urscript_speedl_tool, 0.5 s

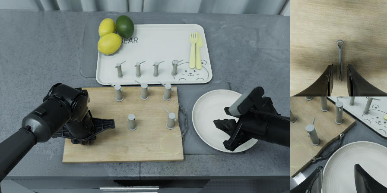R 186 570 278, -53 67 51, 69 -2 73, 37. L -159 673 267, 0 100 2, 99 0 17, 13. Camera 705, 0 86 51, 100 1 0

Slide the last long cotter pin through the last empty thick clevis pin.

speedl(in_tool([0.001, 0.000, 0.000, 0.00, 0.00, 0.00]), a=5) # right
rq_move(157) # right
speedl(in_tool([-0.001, 0.001, -0.001, 0.00, -0.01, 0.00]), a=5) # left
rq_move(228) # left
